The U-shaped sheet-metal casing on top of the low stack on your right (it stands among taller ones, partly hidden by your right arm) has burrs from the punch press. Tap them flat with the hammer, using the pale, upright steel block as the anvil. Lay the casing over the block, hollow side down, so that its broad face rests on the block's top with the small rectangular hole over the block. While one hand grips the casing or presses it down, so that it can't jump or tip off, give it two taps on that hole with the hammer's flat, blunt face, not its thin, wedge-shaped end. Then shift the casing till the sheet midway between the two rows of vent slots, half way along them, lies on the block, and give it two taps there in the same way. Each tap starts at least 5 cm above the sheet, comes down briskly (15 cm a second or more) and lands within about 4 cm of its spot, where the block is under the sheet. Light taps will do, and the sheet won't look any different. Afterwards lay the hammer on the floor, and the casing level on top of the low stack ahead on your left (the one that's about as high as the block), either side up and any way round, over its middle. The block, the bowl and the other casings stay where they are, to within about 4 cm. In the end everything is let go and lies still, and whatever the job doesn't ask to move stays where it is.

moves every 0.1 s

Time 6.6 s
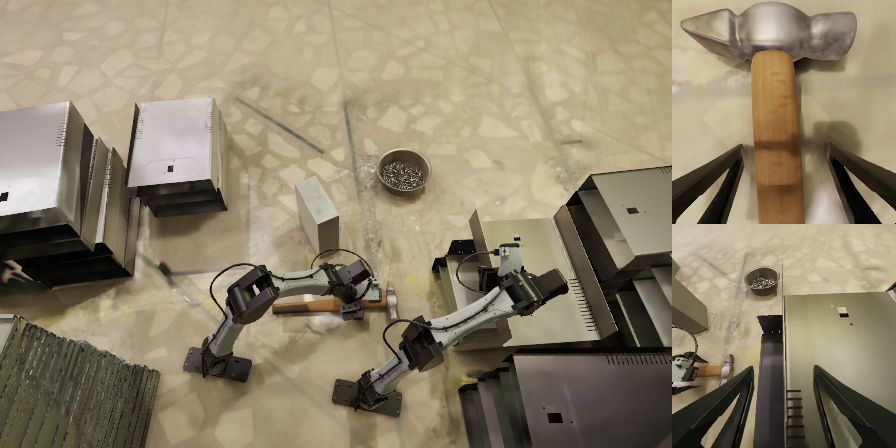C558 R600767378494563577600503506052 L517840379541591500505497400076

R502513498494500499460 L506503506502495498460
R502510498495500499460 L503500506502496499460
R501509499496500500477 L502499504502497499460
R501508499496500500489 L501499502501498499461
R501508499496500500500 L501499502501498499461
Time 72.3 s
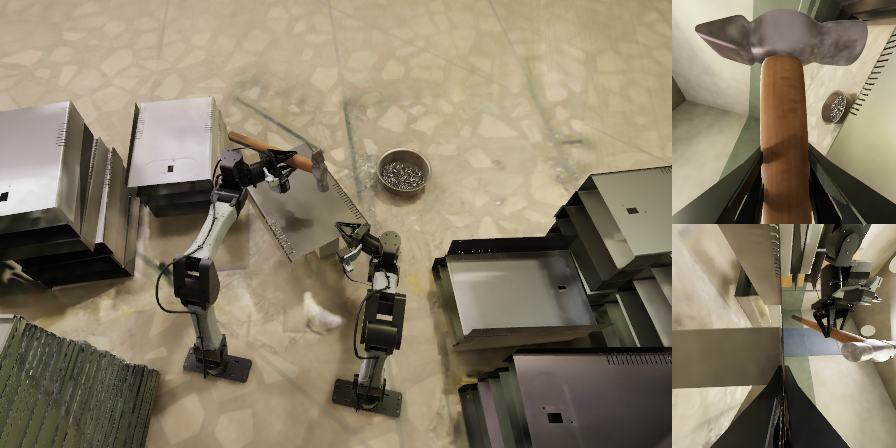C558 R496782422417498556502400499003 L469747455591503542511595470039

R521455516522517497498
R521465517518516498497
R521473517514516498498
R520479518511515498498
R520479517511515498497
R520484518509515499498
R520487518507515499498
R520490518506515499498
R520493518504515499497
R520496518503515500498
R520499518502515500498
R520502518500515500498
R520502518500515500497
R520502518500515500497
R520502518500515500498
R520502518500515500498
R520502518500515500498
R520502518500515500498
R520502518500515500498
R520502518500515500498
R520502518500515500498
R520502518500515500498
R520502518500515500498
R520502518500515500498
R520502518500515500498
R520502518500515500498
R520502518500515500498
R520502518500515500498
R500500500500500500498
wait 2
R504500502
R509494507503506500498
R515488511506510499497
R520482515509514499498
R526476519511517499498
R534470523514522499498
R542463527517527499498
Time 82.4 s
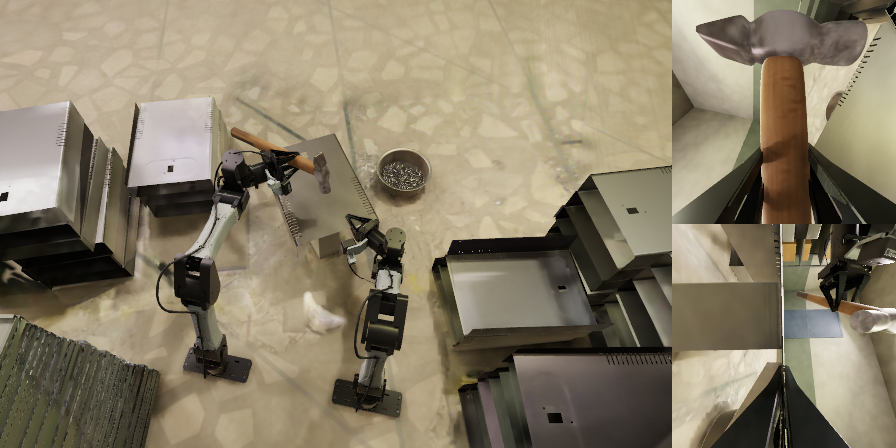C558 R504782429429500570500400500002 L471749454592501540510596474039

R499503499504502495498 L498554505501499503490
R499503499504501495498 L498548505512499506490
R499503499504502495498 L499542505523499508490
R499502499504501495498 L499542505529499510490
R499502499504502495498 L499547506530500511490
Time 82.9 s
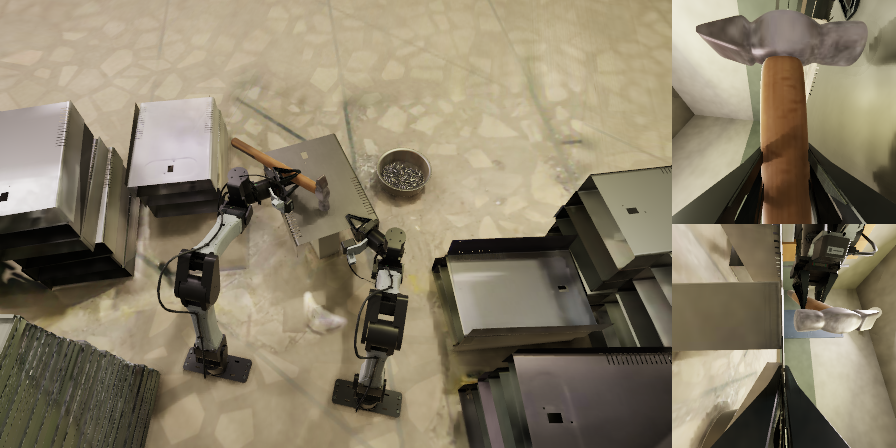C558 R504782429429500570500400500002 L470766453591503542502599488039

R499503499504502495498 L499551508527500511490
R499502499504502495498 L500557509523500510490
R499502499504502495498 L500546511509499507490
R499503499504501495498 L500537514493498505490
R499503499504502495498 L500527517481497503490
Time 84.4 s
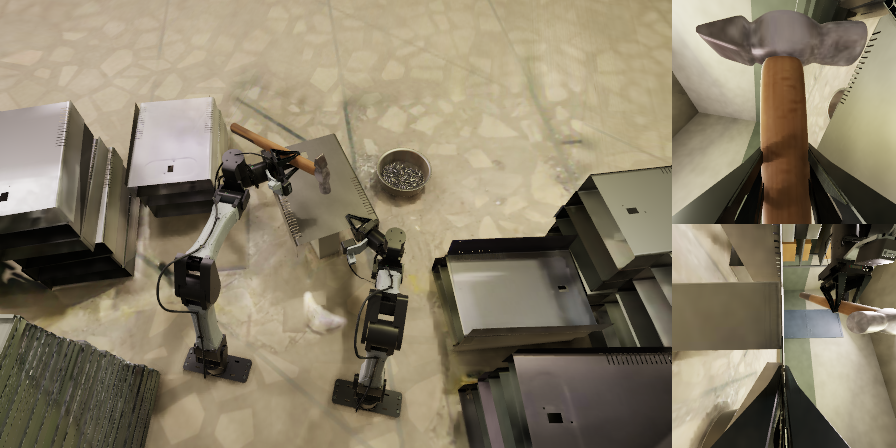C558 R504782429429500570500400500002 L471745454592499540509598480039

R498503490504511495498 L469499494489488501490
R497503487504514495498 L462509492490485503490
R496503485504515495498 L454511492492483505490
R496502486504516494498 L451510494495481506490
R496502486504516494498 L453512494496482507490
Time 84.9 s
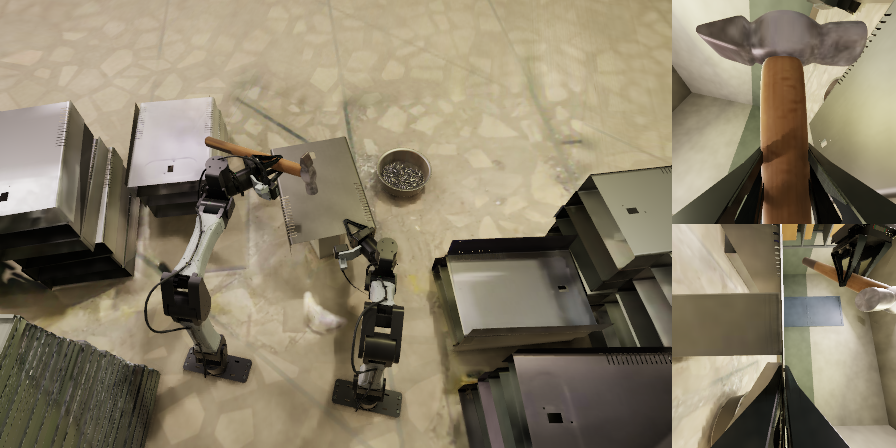C558 R502782424440500580500400500002 L458743448583506555510596475039

R496502484503515494498 L453514492496482507490
R496502484503515494498 L454515492497483507490
R496502483503515494498 L455514491497483507490
R497502483503515494498 L454513491498484507490
R497502483503516494498 L454511491498484507490
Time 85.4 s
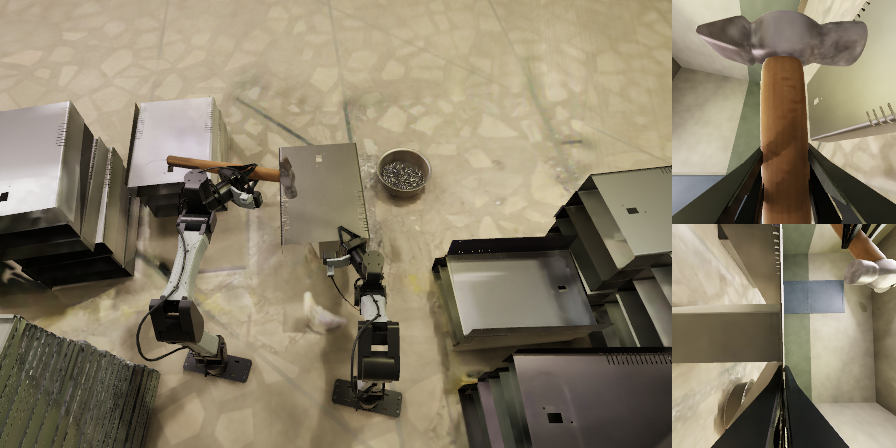C558 R498782418452500588500400500002 L440745442568513572508596474039

R498502483502516494498 L455511491498484507490
R499502487502511494498 L455512491498484507490
R500502491502506494498 L455513491498484507490
R500501494502502494498 L457513491497485506490
R500501494502501494498 L458517490495485506490
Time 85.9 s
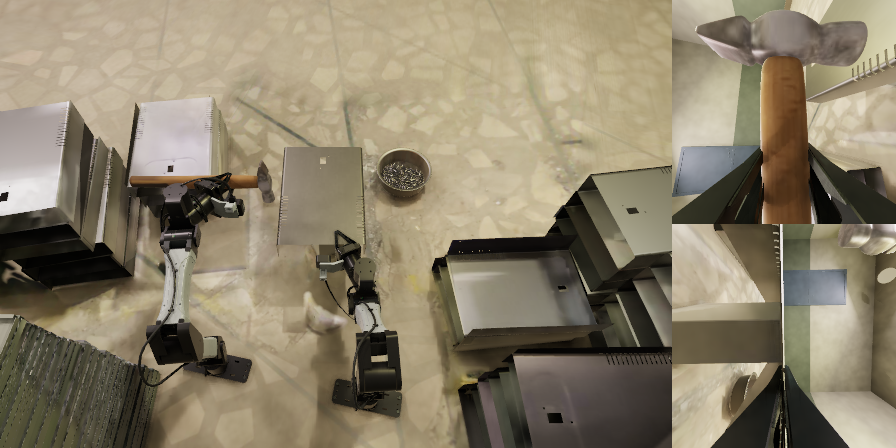C558 R496782415458500591500400500002 L423746435549519585506596474039

R499502494502501494498 L459521488494485505490
R499501494502501494498 L462524488493486505490
R499502494502501494498 L466529487490486504490
R499501494502501494498 L470533487488486503490
R499501494502501494498 L476536488486488501490
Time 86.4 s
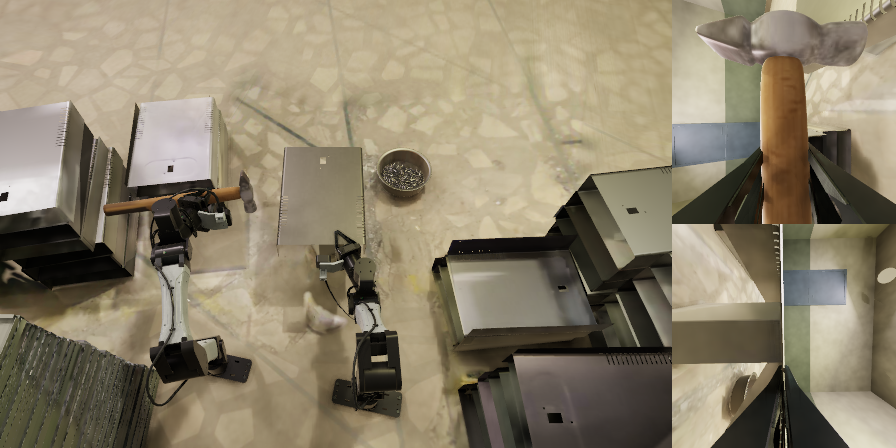C558 R496782415458500591500400500002 L410753427529531591507594466039

R499501494502501494498 L482537489486490500490
R499501494502501494498 L486533493488492499490
R499502494502501494498 L491524498492495499490
R499502495502501494498 L493520501493496498490
R500501497502500494498 L495515502495497497490
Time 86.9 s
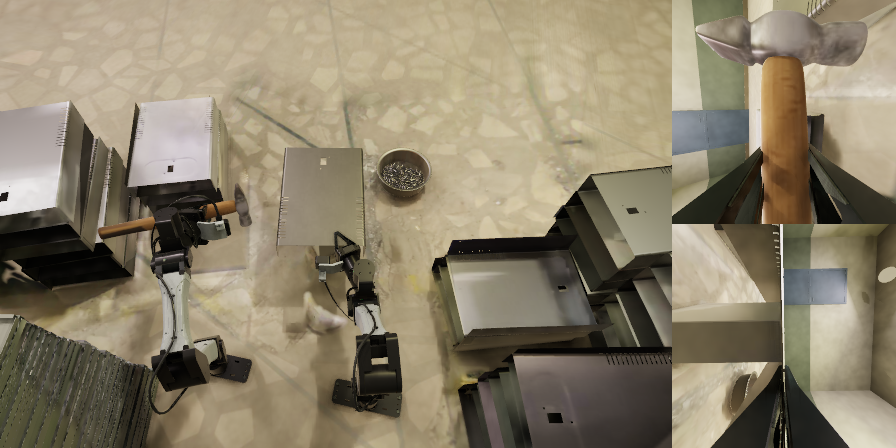C558 R496783414459501591500400500002 L405763421519544588510588454039

R500501498502500494498 L497514502495498497490
R500501498502500494498 L498513502496499496490
R500501498502500494498 L499512503496499496490
R500501498502500494498 L500512504496499496490
R500501498502500494498 L500512504496499496490
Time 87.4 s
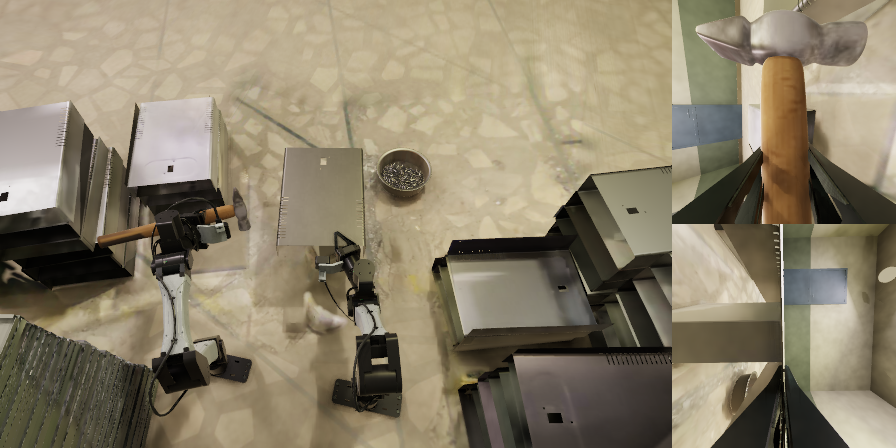C558 R496782414459501591499400500002 L404767419515549586513585450039

R500501498502500494498 L501512505497500496490
R500501499502500495498 L501510506498500496490
R500502499502500496498 L502507507499501497490
R500502500501500497498 L503504508500502497490
R500502500501500497498 L503502509501502497490
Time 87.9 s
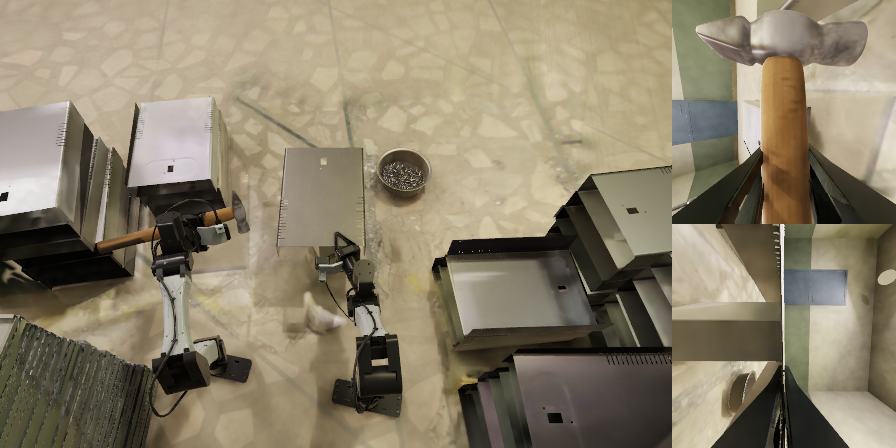C558 R496782414459501591498400500002 L403769418513551585515584447039

R500502500501500497498 L504502509501503497490
R500502500501500497498 L504502509501503497490
R500502500501500497498 L504502509501503497490
R500502500501500497498 L504502509501503497490
R500502500 L504502509501503497490
R500502500 L504502509501503497490
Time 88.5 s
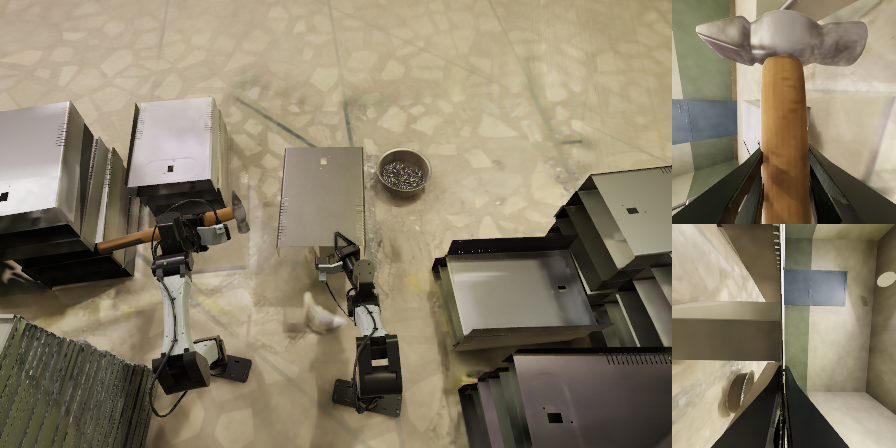C558 R496782414459501591496400499002 L403769418513551585515584447039

R500502500 L504501509501503497490
R500502500 L503499508501503498490
R500502500 L503499506501502498490
R500502500 L503497504
R500502500 L503497503
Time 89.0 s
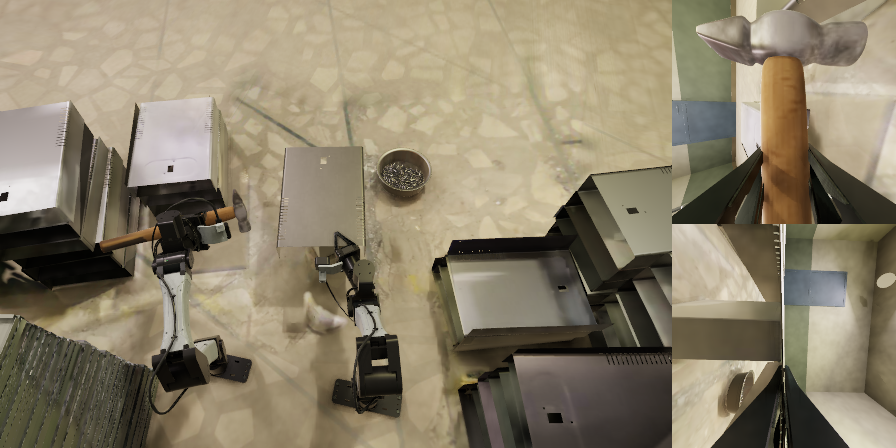C558 R496782414459500591495400498002 L404770420515551585516583447039

R500503500 L502497503
R500503500 L502497503
R500502500 L502497503
R500503500 L502497503
R500503500 L502497503
R500503500 L502497503
R500503500 L502497503
R500503500 L502497502
R500503500 L501498502
R500502500 L500497501
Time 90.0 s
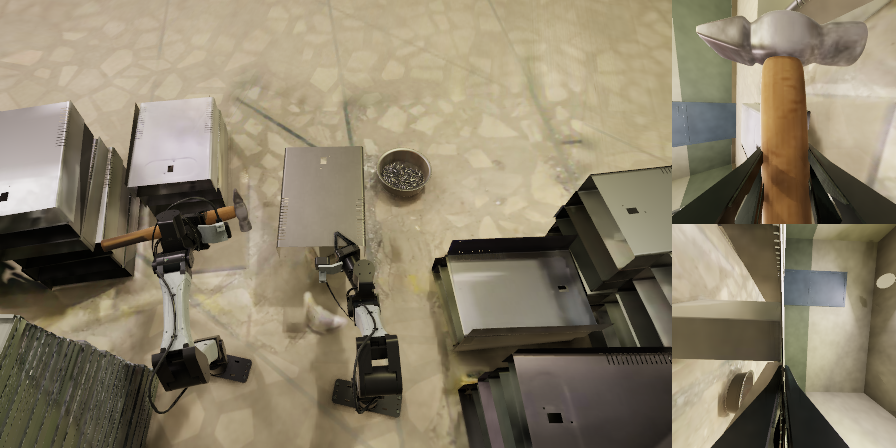C558 R496782414459500591495400498002 L404770420517551585517583447039

R500503500 L500497501
R500503500 L501498500
R500503500 L500498500
R500502500 L500498500
R500503500
R500502500 L500498500
R500503500 L500498500
R500503500
R500503500 L500498500
R490503494499495501498
R479503488499489503498 L500498500
R470503482498484504498
R462503478497480506498
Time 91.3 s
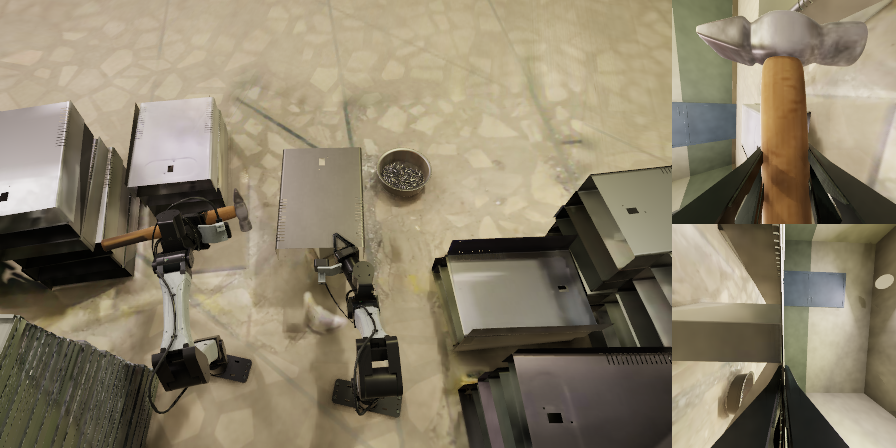C558 R494782412458500591496400498002 L404770420517550585517583447039

R460503477497478505498
R459502478498477504498
R466502482498479504498
R473501485497483504498
R487501493497491505498
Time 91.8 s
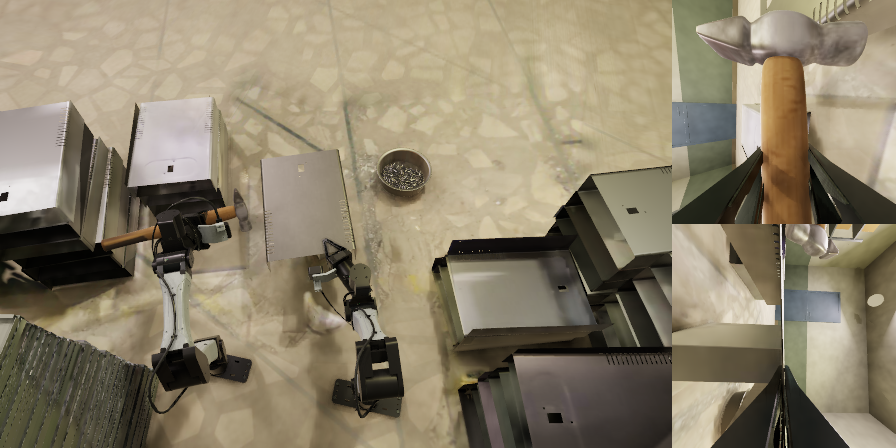C558 R487783408446500584494400496002 L404770420517550585517583447039

R496500499497498506498
R503500503496502507498
R503500503496502507498
R506500504496504507498
R509500506496505508498
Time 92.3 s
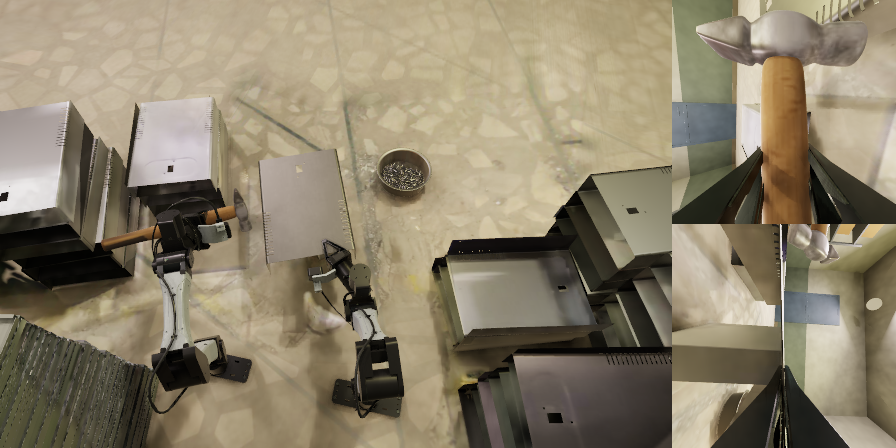C558 R487783408445500583493400495002 L404770420517550585517583447039

R511500507496506508498
R513500508496508508498
R516500509496509508498
R518499511496511508498
R518500510496511508498
R517499510496510508498
R517499510496510509498
R517499510496510509498
R516499510496510509498
R516499510496510509498
R516499510496510509498
R517499510496510509498
R517499510496510509498
R517499510496510509498
R517499510496510509498
R516500510495510509498
R517499510496510509498
R517499510496510509498
R516499510496510509498
R516499510496510509498
R516499510496510509498
R522499512494513512498
R527499514492516515498
R527500514492516515498
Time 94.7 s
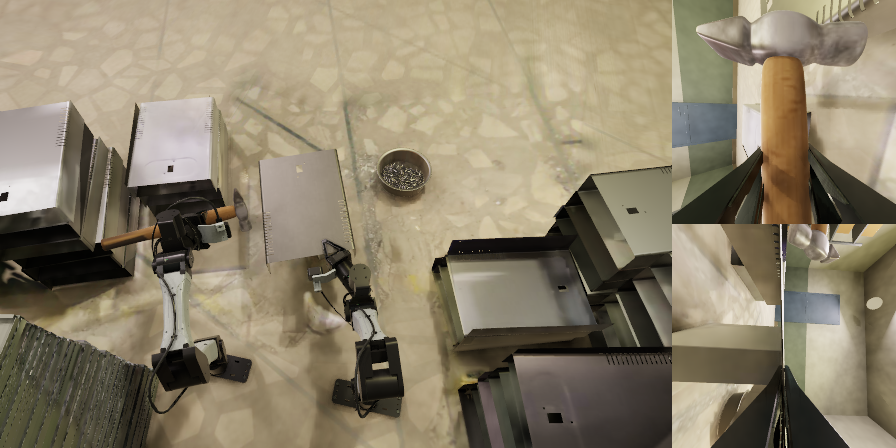C558 R487783408445500584494400496002 L404769420517550585516583447039

R530500515492517516498
R534500517492519516498
R534500516492519516498
R534500516493519514498
R533500516494519513498
